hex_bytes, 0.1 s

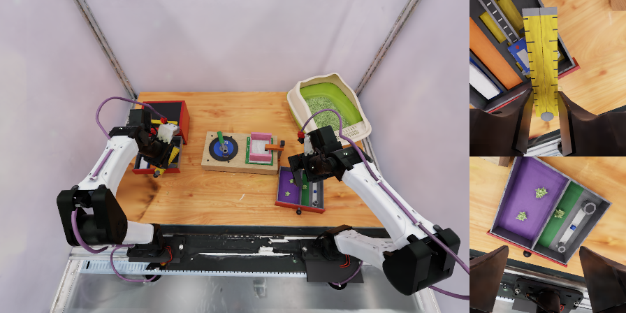R 244 718 331, -11 92 39, 96 0 29, 86. L -284 733 402, 19 93 31, 87 -1 -50, 30. Camera 854, -1 86 50, 100 2 0

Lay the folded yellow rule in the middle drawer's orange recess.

80080080080080080001781377880585D81073AFFF
